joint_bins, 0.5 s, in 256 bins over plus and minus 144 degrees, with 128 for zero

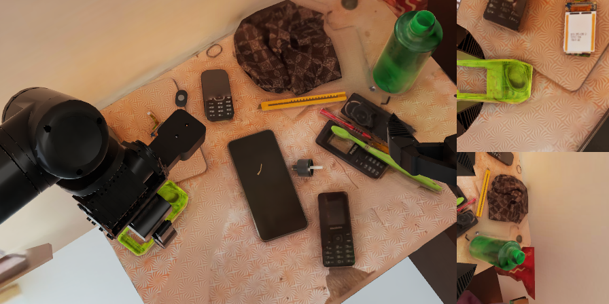R joints 23 -15 -14 -162 -39 79 -15, 369 -236 224, 82 9 -57, 13 -99 3, 94. L joints -59 35 -79 -94 105 80 45, 339 134 18, -1 1 -100, -77 -63 0, 49. Camera 153 52 850, 31 -7 -95, -21 -98 0

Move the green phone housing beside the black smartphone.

128 128 128 128 128 128 128 255 130 131 124 118 158 96 158 102
